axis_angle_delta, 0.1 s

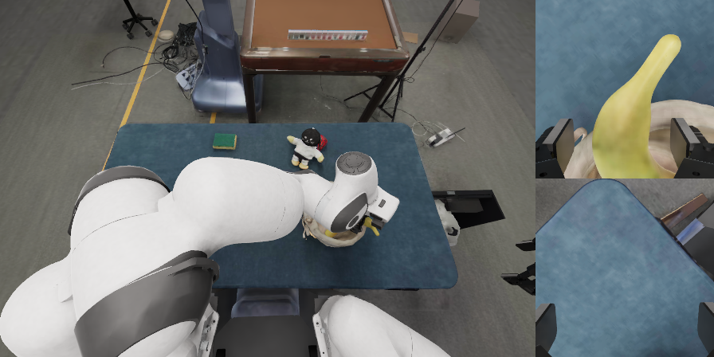R 164 -564 323, 0 0 -100, -73 68 0, 85. L 298 -318 148, -16 -39 -91, -80 59 -12, 59. Camera 133 -16 848, 41 2 -91, 1 -100 -1

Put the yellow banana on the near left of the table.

right position: 0.0 0.0 0.0
left position: 0.0 0.0 0.0; rotation: 1.00 0.04 -0.06 0.4; gripper: 1.7
